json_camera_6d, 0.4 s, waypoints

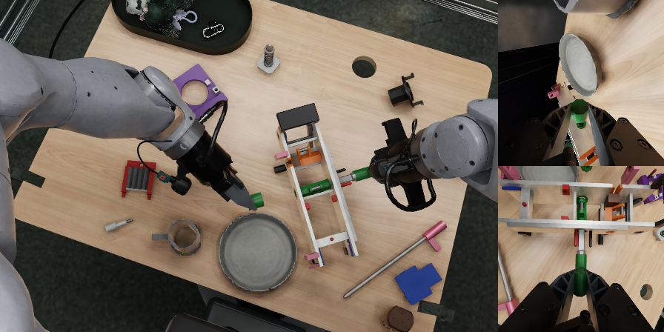R 216 8 889, -33 15 93, -28 -96 6, 10. L 8 60 891, 67 65 35, -16 -34 93, 24. Camera 937, 0 -29 -96
{"right": {"position": [0.216, 0.008, 0.889], "rotation": [-0.902, 0.239, -0.358, -0.277, -0.959, 0.057], "gripper": 0.010}, "left": {"position": [0.008, 0.060, 0.891], "rotation": [-0.725, 0.678, 0.122, -0.159, -0.337, 0.928], "gripper": 0.024}}

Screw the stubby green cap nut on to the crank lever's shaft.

{"right": {"position": [0.216, 0.008, 0.889], "rotation": [-0.903, 0.240, -0.358, -0.277, -0.959, 0.057], "gripper": 0.000}, "left": {"position": [0.026, 0.060, 0.896], "rotation": [-0.719, 0.687, 0.104, -0.156, -0.305, 0.940], "gripper": 0.000}}
